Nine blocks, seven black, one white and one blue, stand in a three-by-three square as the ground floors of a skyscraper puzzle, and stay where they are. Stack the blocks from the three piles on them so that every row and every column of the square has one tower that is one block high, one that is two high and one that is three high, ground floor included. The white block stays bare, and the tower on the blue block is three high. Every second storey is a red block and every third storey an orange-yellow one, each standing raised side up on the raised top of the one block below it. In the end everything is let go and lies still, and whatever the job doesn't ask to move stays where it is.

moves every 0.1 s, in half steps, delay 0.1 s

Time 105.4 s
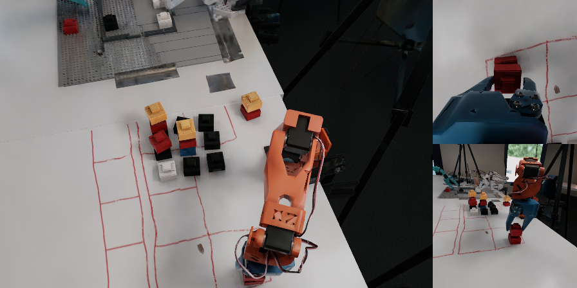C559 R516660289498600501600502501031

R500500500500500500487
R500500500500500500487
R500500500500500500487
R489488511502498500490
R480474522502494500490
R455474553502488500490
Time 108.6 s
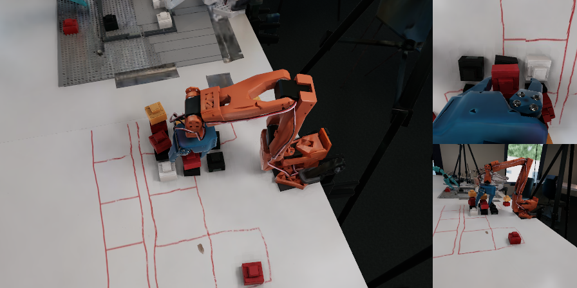C559 R488660339496600503597503523044

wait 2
R505486489500502502500
R512470481498506502500
R529468447498506502500
R542474417496504500500
R554486396498494498500
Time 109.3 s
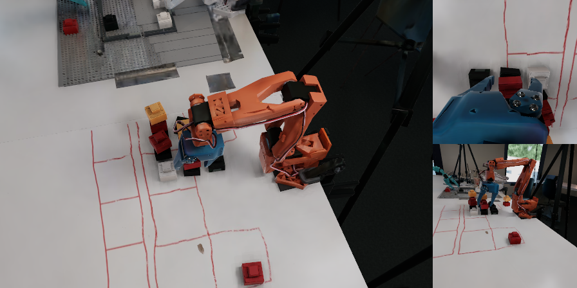C559 R494655328497600502598503519044

R561496387498492496500
R570498382500494496500
R574500384500498496500
R570512396500506498500
R567522407500512498500
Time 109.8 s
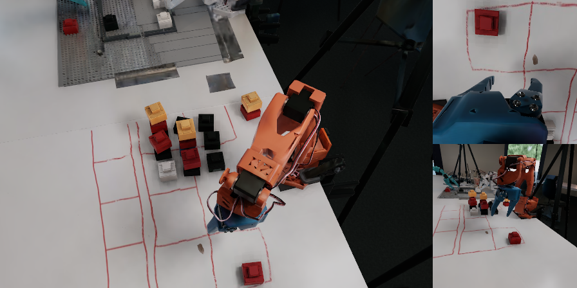C559 R510655299497600500598502518044

R546526437502510498500
R525528465502506498500
R509516487
R504504498
hold
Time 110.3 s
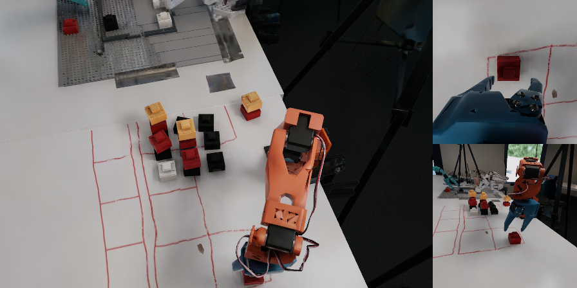C559 R517660290498600501599502513044

hold
R500512500
R500524502502502500500
R497530506
R492534505
R494526505
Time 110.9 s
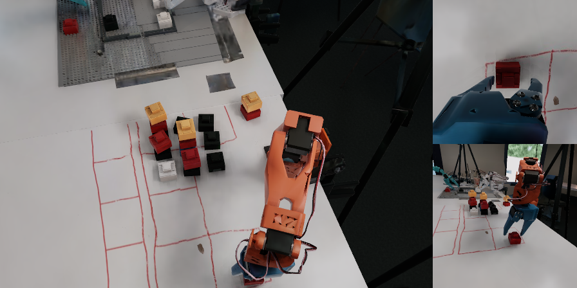C559 R517665288498600499599502512044

R496518504
R496508502
R496504504
R496504504
R496502504
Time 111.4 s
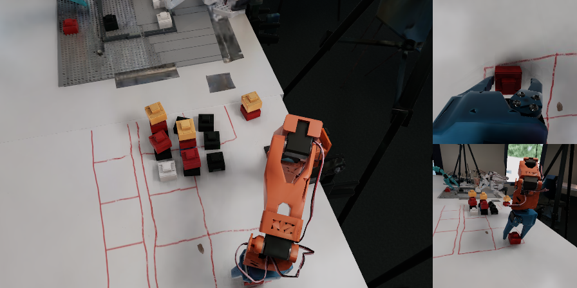C559 R517667288498600500599502512044

R496502504
R496502504
hold
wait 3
R500500500500500500473
R500500500500500500473
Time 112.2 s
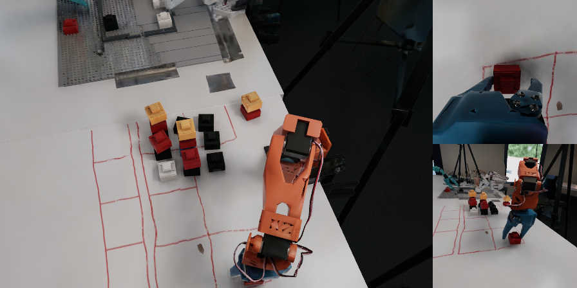C559 R516667289498600500599502512036

R500500500500500500482
R500500500500500500488
R500500500500500500488
R500500500500500500488
R495484511500508500490
R490468521500514500490
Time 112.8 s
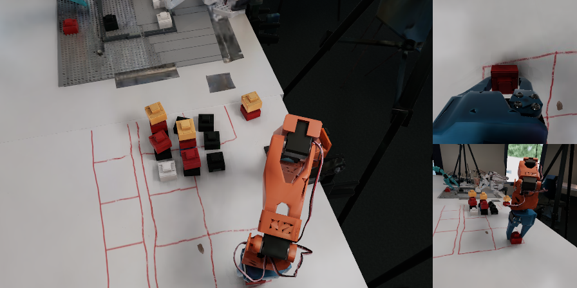C559 R516667290498600501599502511030

R476450555500532500490
R464438578498548500490
R460438595496564502490
R459446607498576502490
R463468610498586502490
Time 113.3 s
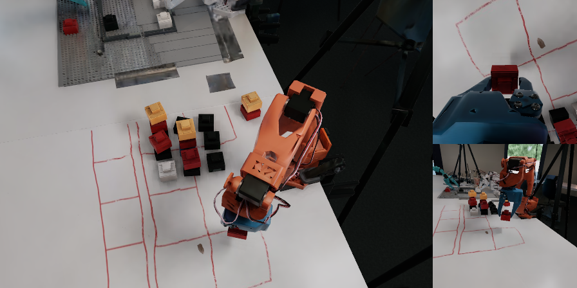C559 R508654308499600502596502473030

R469486610498594502490
R475494605498598502490
R478496601498600504490
R484510582500582502490
R488520562500564500490
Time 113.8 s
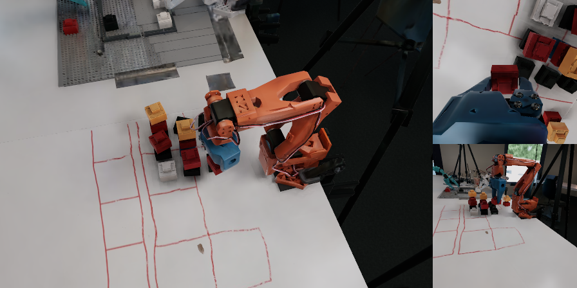C559 R501652337501600503539502408030

R491524533500536502490
R497526512500516500490
R500514504500506500490
hold
hold
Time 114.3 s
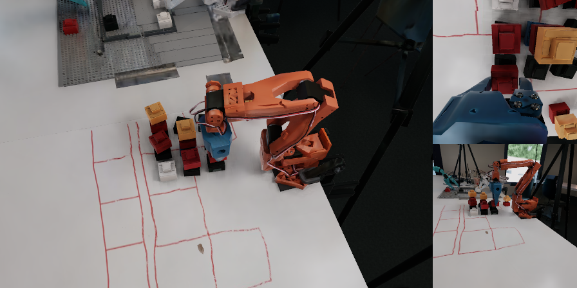C559 R499657342500600503523502403030

hold
R498506500
R498514500
R500514498
R500512496500498500490
R500506496
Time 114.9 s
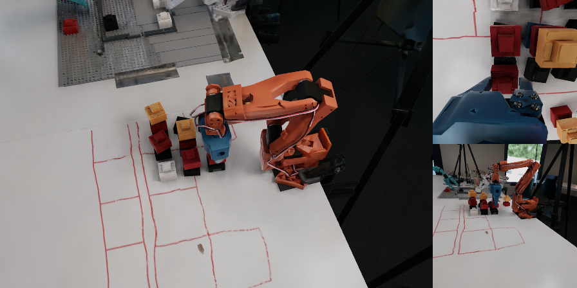C559 R499659342499600503523503403030

hold
hold
hold
R500500498500500500515
R502500498500500500515
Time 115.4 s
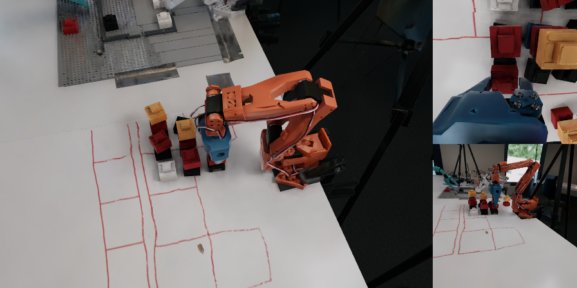C559 R499659342499600503522503403032

R502500500500500500512
R500500500
hold
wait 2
R500482496500496502500
R499466494
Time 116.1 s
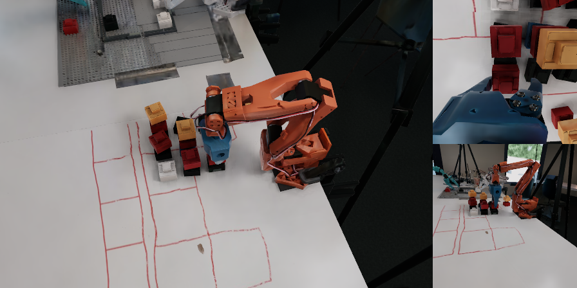C559 R500659342501600503523502403044

R498450498
R498438504
R504454522500496504500
R510470539500492502500
R525486564500492498500
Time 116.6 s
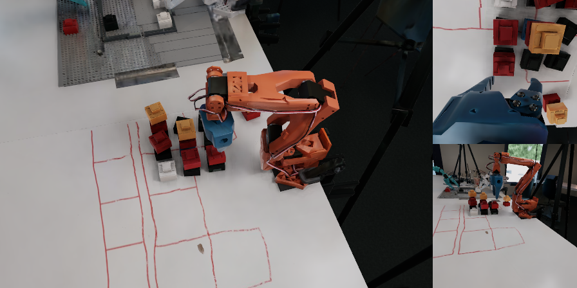C559 R500649343501600502527502404044

R536496579500490498500
R547498586500496498500
R553498585500498498500
R558508574498498498500
R557518566498496498500
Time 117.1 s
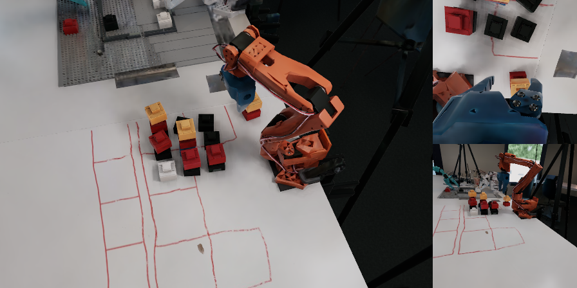C559 R512647366500600503538502408044

R541526544498498498500
R526530521498500498500
R513518509
R506506501
R502500502
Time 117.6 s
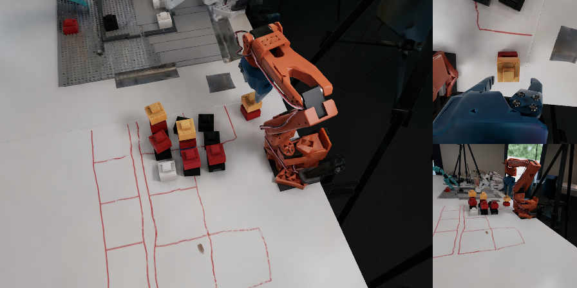C559 R518652372501600502540501408044

hold
hold
R502512502
R500522502
R500528500
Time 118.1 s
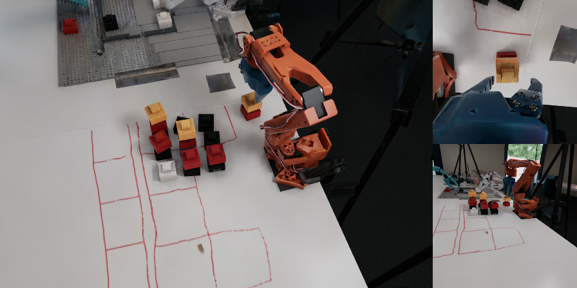C559 R518654372501600502540502408044

R500530500
R502524500
R500518500
R500510500
hold
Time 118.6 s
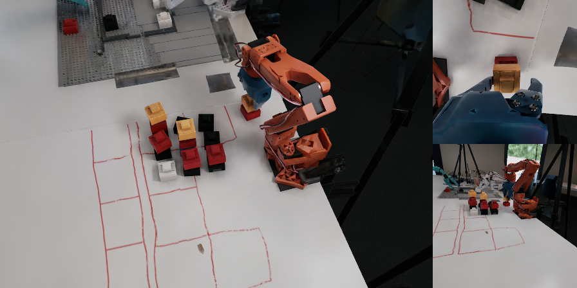C559 R517659373501600502540501408044

hold
hold
R502500500498500500473
R500500500500500500473
R500500500500500500482
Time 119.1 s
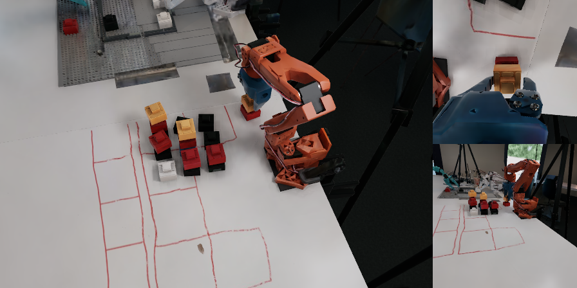C559 R518660372502600502540501408030

R500500500500500500487
R500500500500500500488
R500500500500500500488
R491484495
R485470490502502502490
R469456471502508504490
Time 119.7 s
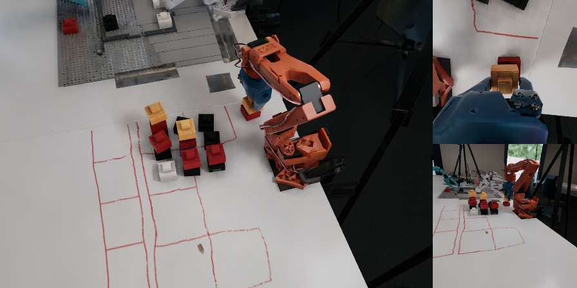C559 R518659371503600499539498408030

R455444456504510504490
R450450441502506504490
R451460431502506504490
R456478424502504502490
R460494422500504500490
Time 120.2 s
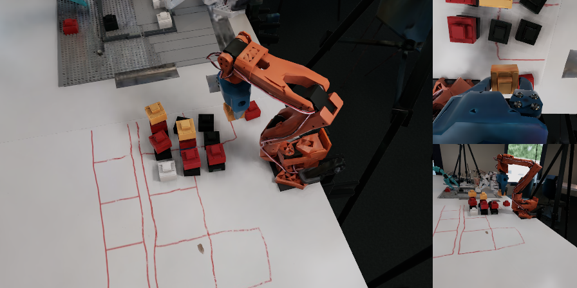C559 R505648356503600501528500404030

R468498427500506502490
R473498434500508504490
R483506455500506502490
R493516475500502498490
R499510488
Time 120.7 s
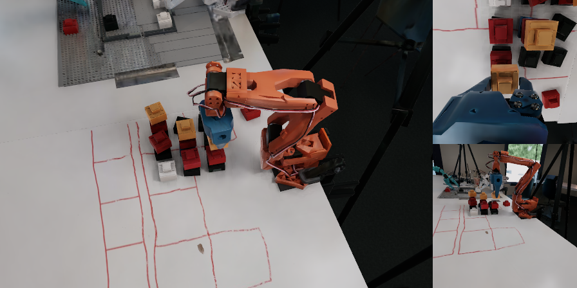C559 R499649342501600502521502402030

R501502494
hold
hold
hold
R500508498500500502490
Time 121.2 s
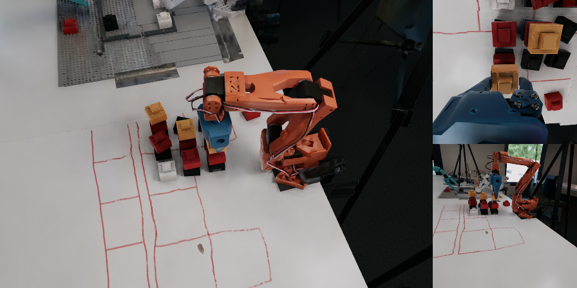C559 R499649342501600503522502402030

R500514498
R498512498
R498510500
R498504500
hold
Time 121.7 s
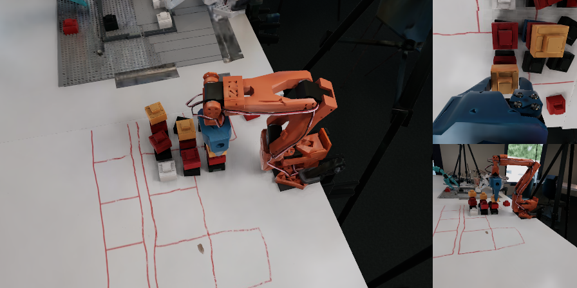C559 R499652342502600503522502402030

hold
hold
R500500500500500502515
R500500500500500502515
R500500500500500500512
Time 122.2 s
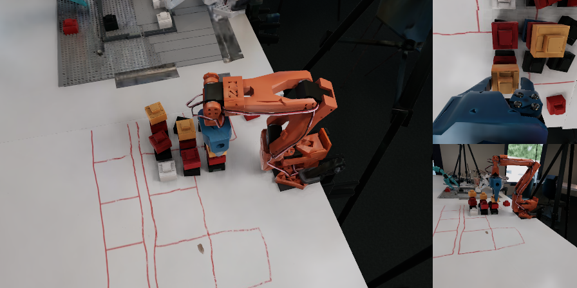C559 R500652342502600503522502402041

hold
hold
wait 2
R502484496500496500500
R503468494500494498500
R500450498498496518500
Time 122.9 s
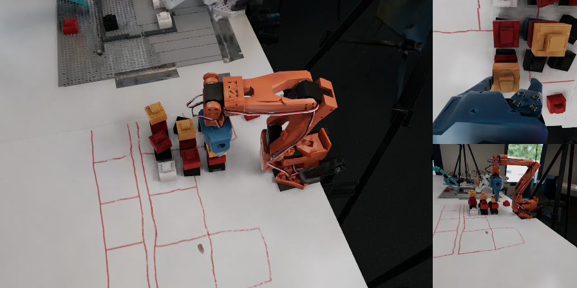C559 R500650341503600503523502403044

R498440502498498538500
R504454522502496540500
R508474539509492533500
R523494564517494512500
R537508583521494494500
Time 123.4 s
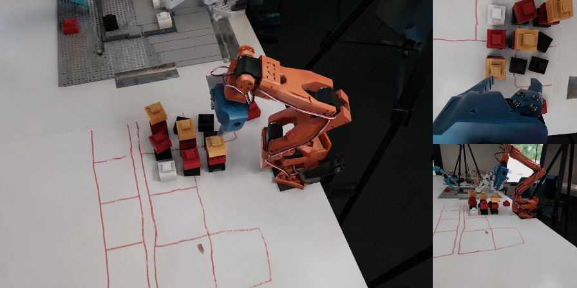C559 R501640349474596507529514405044

R549536585506496461500
R559560582479496438500
R560576572478496458500
R559576564491496489500
R544560540498496498500
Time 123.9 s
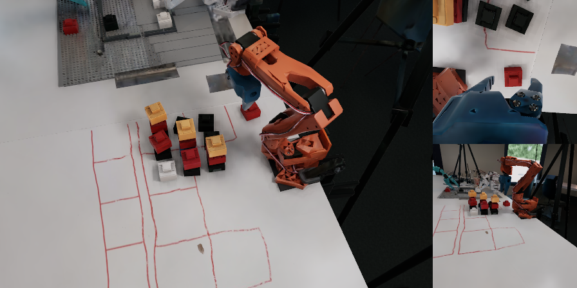C559 R513652368500600503539503408044

R528544519496498496500
R513522507
R506508499
R504504500
R504504500
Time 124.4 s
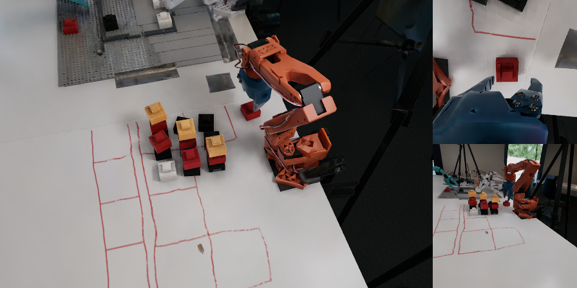C559 R517659372501600502541502409044

R504502500
R504502500
hold
hold
hold
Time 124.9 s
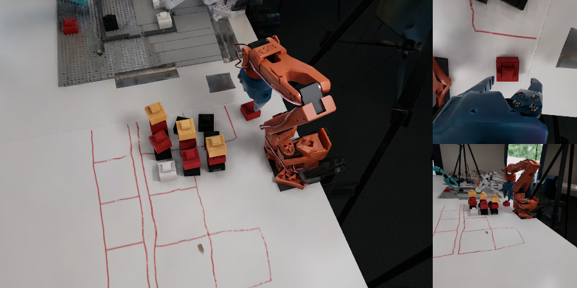C559 R518660372502600501541501409044

R500512498500502500500
R500522498
R500528500
R498530502
R500524500
R500516500
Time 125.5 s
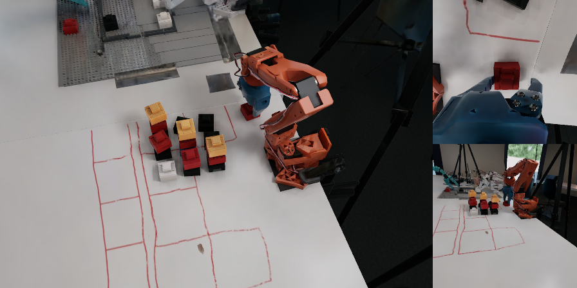C559 R518666372502600502541501409044

R500508500
hold
hold
hold
R498500500500502500473
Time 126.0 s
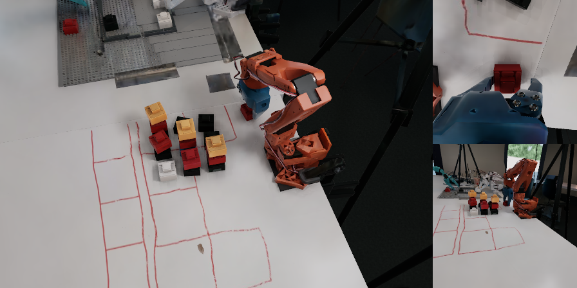C559 R518667372502600501541500409044

R498500500500502500473
R500500500500502500482
R500498500500502500488
R498498502502500500488
R498500500500500500488
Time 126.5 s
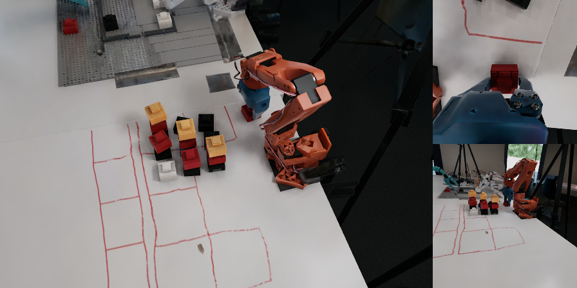C559 R518667372502600501540500409030

R496486500
R494470501502498502490
R479456496502500502490
R463446496504504502490
R438452486502508502490
R417462476500512500490
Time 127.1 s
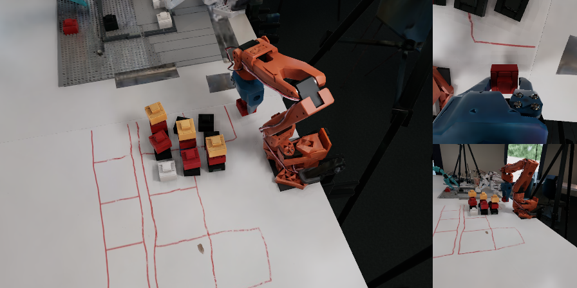C559 R511657371502600502534501406030

R418484468498512498490
R426498465500514498490
R449506475500510500490
R468512485500504502490
R485508493
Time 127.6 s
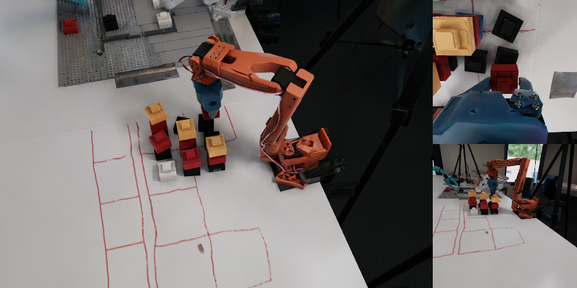C559 R495657365504600501521500402030

R494500499
hold
hold
R500508498500496500490
R502516498500494498490
R502516498
